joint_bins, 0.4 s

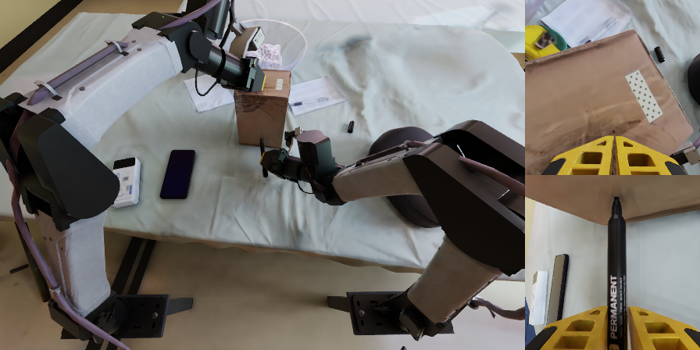R joints 30 113 46 36 -19 52, 378 -23 51, 53 70 -48, 9 -61 -79, 11. L joints -26 129 126 -44 25 -5, 498 -7 219, 37 -65 -66, -59 -72 37, 0. Camera 45 -10 566, 48 -1 -87, -1 -100 0

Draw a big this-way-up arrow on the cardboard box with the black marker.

127 110 135 102 127 128 0 128 128 129 127 129 129 0
